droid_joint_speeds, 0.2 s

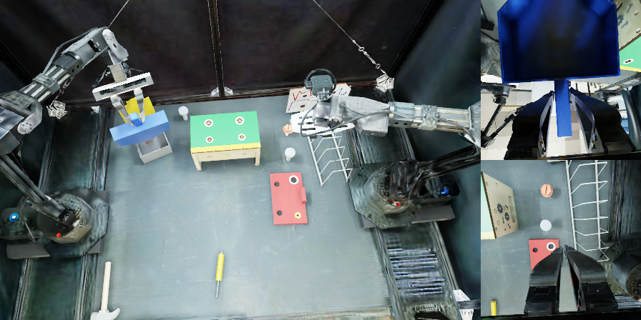R joints -19 -22 30 -17 78 77, 135 -244 211, 31 -2 -95, -2 -100 1, 0. L joints 61 9 0 -29 107 -52, 207 231 231, -61 -18 -77, 32 -95 -3, 20. Camera -287 -20 983, 42 -2 -91, -9 -100 -2

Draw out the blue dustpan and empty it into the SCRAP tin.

[0.00, 0.00, 0.00, 0.00, 0.00, 0.00, 1.00, 0.00, 0.00, 0.02, 0.01, -0.01, -0.01, 1.00]
